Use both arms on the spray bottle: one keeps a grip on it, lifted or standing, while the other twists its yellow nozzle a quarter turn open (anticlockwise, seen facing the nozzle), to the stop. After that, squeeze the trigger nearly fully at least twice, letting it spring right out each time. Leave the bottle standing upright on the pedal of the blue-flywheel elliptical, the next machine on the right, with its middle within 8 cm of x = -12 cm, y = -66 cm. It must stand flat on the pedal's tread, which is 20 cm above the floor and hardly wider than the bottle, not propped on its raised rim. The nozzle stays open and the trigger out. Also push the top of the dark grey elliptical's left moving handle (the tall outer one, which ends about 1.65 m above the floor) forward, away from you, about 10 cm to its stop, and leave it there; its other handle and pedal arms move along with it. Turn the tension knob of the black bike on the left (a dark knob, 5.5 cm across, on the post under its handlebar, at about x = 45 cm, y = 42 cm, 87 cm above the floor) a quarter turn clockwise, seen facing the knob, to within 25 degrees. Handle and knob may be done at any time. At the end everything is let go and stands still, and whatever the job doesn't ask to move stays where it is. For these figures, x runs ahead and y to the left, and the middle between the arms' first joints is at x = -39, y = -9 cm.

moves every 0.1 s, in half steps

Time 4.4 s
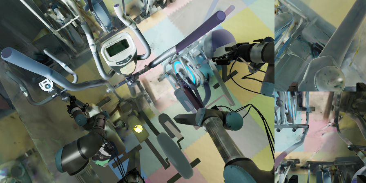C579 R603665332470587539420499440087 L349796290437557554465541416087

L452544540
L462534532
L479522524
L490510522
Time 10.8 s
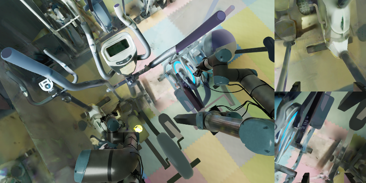C579 R611754339493600505451501413056 L438803257469592523412481456073

R507650483497466493500 L682608428490446460469
R505652482496464495500 L676622427488446463484
R504650479498462496500 L667632426489444466500
R505650477498462496500 L661640427489444469500
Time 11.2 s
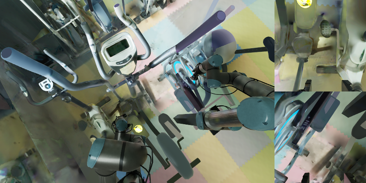C579 R612772337494600503464501407056 L459817249481597513422493438049

R504650476499460497500 L655646425488444471500
R505650474499460497500 L652650426488444471500
R505650474499460497500 L645656426489444473500
R505650474498460499500 L638660426489446476500
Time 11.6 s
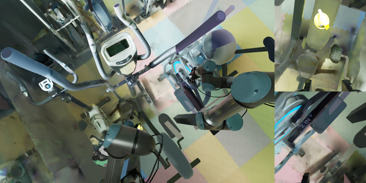C579 R613790335495600502480501402056 L478835241491599505438498422049

R505650474498460499500 L627668424492450480500
R507650476498462499500 L617674421492452483500
R507650476498462499500 L601682420494456487500
R507650476499462497500 L588688417495460489500
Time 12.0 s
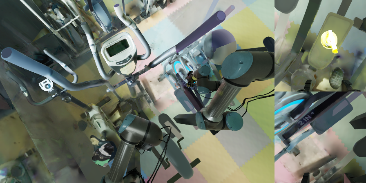C579 R613808332495600500496500400056 L493856232498600501455500411049

R505648477501460498500 L574692417497464493500
R505650477501460498500 L564696415498468496500
R504640479501462498500 L554686418499472497500
R506632480501466498500 L546676423500474500500
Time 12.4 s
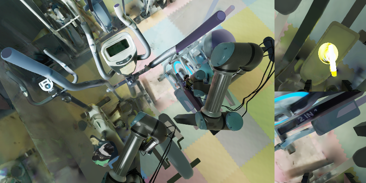C579 R614825329496600500513500401056 L502879223500600500468500405049

R504610483498472499500 L538646436500478500500
R504590486498478499500 L528620447500482500500
R502560489498484499500 L517580463500488500500
R502538494500490500500 L510550478500492500500
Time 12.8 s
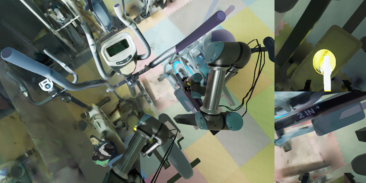C579 R614837328497600499523500403056 L506894217500600500475500403049

R502520497 L504526486
R501510498 L500514493
R500506500 L499506494
L499504497
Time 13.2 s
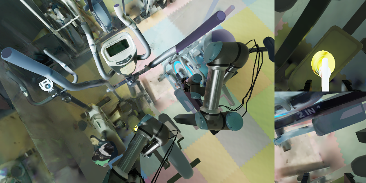C579 R614838327497600499525500403056 L506896215500600500476500403049

L498502499
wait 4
L497512501
L496526499
L493554500
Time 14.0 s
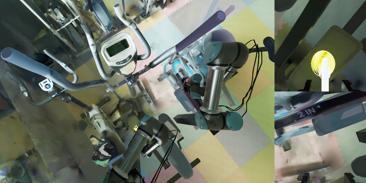C579 R614839327496600499525500403056 L506898215500600500477500403049

L490576501
L490590501
L490596501
L493590500
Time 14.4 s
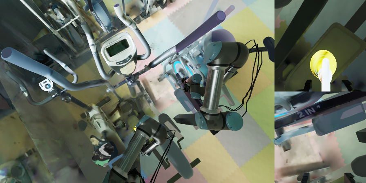C579 R614839327496600499525500403056 L505908216500600500477500403049

L494582501
L497564501
L497548501
L498530499500502500460
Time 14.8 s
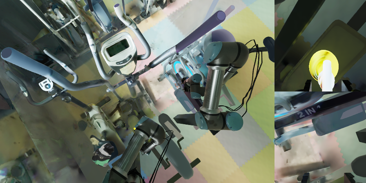C579 R614839327496600499525500403056 L505916216500600500477500403049

L498518499500502500460
L498508499500502500460
L500504500
L500502500500500500460
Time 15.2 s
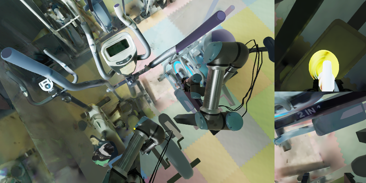C579 R614839327496600499525500403056 L504917216500600500476500403027

L500502500500500500472
L500500500500500500484
L500500500500500500484
L500500500500500500484
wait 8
R496506492494492506500 L500478500
R493514486487484513500 L500458500500496500490
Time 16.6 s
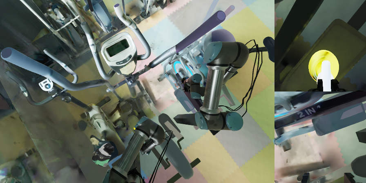C579 R614839327496600499526500403056 L504917215500600500476500403015

R485528468473470526500 L500418500500492500490
R479538460464458536500 L503384502500490500490
R470550447452444547500 L507348504500486500490
R465556436446434556500 L510322507500482500490
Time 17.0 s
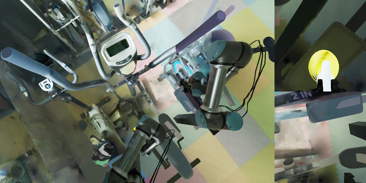C579 R612842323487598486538492408056 L504908215500600500479500402015

R463560430440428561500 L532312521500476500490
R461564424437424566500 L553310535501470498490
R461564421434422567500 L585328556501462498490
R461562421433422568500 L608346572500456500490
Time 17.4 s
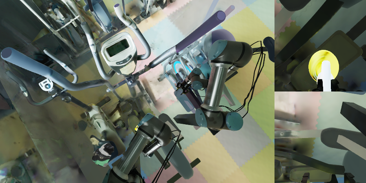C579 R607851313472583452571484431056 L510884220500600500491500400015

R455558420434418564500 L628364585500452500490
R449552418434416560500 L641376591500450500490
R433542417436408549500 L650386597500448500490
R421532416439402541500 L655394600500448500490
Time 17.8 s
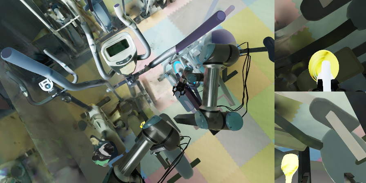C579 R601858303477559422593490465056 L526869230500600500512500401015

R401518418448394528500 L660402606501446498490
R385506417455390518500 L663408608501444498490
R371494419463384509500 L667416610501444498490
R359484419470382502500 L671422611500442500490
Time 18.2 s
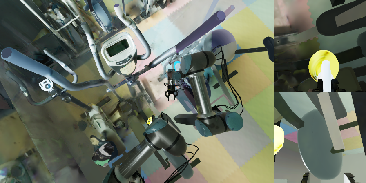C579 R588860294512541410599497511056 L545858243500600500534500406015

R363480424477386499500 L673430612500442500490
R367478429481394497500 L675436613500442500490
R388482440485412497500 L666442608500446500490
R408484451488428497500 L656448601501448498490
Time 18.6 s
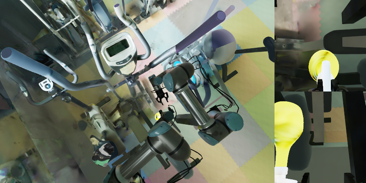C579 R574858286547534419587499550056 L562852255500600499553500415015

R437490468492450497500 L630456583501458498490
R461494479496470499500 L606464568501464498490
R479496488498484499500 L573472546500476500490
R490498493498492499500 L548480529500486500490
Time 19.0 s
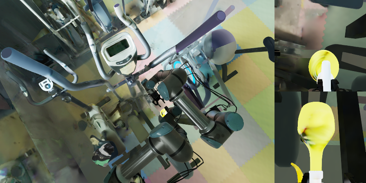C579 R566856283563531429575500566056 L577848265500600500567500426015

R497500498 L528488516500492500490
L514492507
L509494504
L506496502
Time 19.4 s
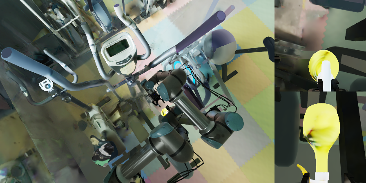C579 R566856282564531430574500567056 L580847266500600499570500428015

L504496501
L503496499
hold
hold
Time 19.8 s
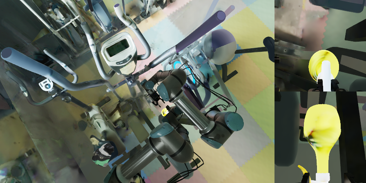C579 R566856282564530430574500567056 L580846267500600500570500429015

hold
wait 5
R506504492
R514508483
R528518466
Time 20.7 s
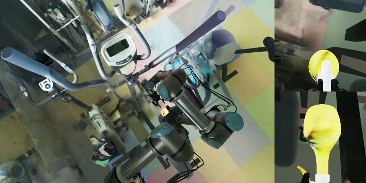C579 R567857282564530429574500567056 L580846266500600500570500428015

R539526452
R552534436
R561540423
R562538424
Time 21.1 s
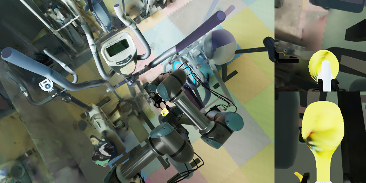C579 R572861275564531429574500567056 L580846266500600500570500428015

R560534427
R554530437
R546524444
R536520457
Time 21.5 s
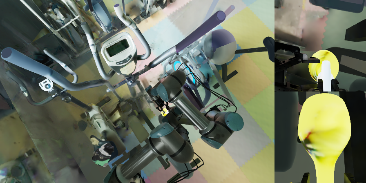C579 R578864268564531429574500567056 L580846266500600500570500428015

R527514467
R517510478500500500460
R510506488500500500460
R506504492500500500460
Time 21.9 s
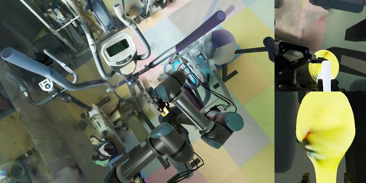C579 R581865264564531429574500567051 L580846266500600500570500428015

R503502495
R502502497500500500460
R503500499500498500468
R501500498500498500469
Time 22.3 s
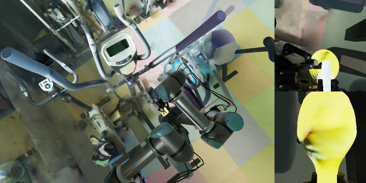C579 R581866264563531429574500567031 L580846266500600500570500428015

R501500498500498500469
hold
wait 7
L499500502500500500522
L499500502500500500522
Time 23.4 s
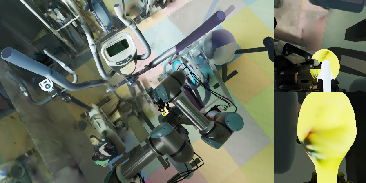C579 R581866264564531430574500567031 L580846266500600500570500428015

L499500502500500500522
L501500503500500500522
L502500501500500500522
L503500499500500500507
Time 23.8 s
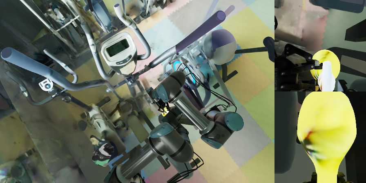C579 R582866264564531430574500567031 L580846267500600500570500429037

hold
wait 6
L495494497507500493500
L491488492514500486500
L484476485528500473500
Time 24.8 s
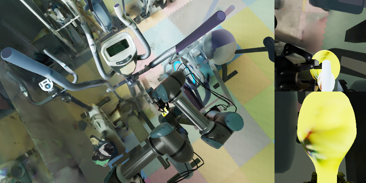C579 R582866264564531430574500567031 L580846266502600502570500429037

L481462482540500462500
L475454476551500448500
L468452472560500439500
L464462467566500433500
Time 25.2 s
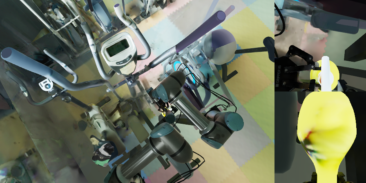C579 R582866264564531430574500567031 L577842264522595521570500429037

L460472462568500430500
L459484461572500428500
L457492460573500426500
L454500457574500424500
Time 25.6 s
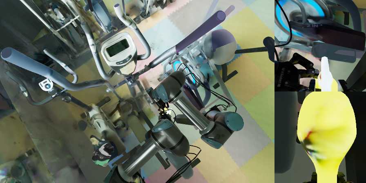C579 R582866264564531430574500567031 L574841260546576545570500429037

L452502454575500423500
L450504452575500423500
L448506451574500424500
L452506454568500430500
